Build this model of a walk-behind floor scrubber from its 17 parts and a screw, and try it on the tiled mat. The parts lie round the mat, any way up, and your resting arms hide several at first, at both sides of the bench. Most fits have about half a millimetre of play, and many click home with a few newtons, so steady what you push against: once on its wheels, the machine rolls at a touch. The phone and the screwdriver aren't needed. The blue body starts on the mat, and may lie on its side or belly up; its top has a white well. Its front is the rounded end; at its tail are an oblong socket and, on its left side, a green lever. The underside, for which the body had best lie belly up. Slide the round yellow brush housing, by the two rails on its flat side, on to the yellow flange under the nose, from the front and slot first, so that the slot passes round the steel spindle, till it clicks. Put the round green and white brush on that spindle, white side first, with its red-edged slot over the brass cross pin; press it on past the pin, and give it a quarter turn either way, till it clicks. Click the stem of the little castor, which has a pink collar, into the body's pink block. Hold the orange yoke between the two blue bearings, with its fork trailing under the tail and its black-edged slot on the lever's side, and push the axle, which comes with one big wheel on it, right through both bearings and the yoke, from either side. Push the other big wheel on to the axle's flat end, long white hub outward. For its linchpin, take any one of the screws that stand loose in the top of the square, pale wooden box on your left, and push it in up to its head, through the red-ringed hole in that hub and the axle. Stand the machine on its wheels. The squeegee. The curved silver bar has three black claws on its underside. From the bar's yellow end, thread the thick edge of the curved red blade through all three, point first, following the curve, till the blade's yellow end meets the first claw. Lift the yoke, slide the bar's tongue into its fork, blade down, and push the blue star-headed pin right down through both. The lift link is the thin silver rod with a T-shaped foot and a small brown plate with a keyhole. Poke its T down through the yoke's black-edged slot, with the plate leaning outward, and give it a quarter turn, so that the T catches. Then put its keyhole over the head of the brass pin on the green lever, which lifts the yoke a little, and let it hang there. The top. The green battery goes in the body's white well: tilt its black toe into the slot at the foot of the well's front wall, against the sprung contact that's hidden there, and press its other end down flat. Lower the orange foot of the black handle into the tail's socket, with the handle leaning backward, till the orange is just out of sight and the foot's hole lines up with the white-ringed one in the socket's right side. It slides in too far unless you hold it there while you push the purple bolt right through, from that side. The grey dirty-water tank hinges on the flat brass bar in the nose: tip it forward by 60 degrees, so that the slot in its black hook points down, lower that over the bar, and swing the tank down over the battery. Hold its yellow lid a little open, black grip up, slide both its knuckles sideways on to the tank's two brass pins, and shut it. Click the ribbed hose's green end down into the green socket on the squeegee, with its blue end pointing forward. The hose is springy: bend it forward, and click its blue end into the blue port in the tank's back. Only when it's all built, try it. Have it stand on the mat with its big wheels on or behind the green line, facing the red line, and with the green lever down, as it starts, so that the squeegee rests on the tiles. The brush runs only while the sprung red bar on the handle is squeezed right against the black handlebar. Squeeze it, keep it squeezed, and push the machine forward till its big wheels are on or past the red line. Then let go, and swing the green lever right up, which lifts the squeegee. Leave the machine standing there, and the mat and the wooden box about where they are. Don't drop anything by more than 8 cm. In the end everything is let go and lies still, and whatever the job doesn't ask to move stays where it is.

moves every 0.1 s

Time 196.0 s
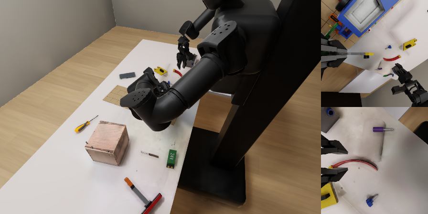C547 R540696540501600500408500460033e595577546 L510670437543567561576437516007e490597330

R500502502
hold
hold
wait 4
R500514500
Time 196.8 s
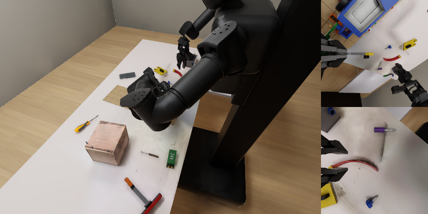C547 R540697540500600500409500459033e595578546 L510670437543567561576437516007e490597330

R500529500
R503530499500501499500
R504525500
R502520500
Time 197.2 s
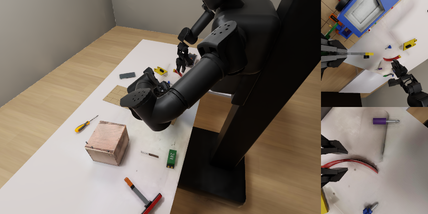C547 R539708540500600500409500459033e589583546 L510670437543567561576437516007e490597330

R502518499
R502510499
R502503500
R501500500500501500467
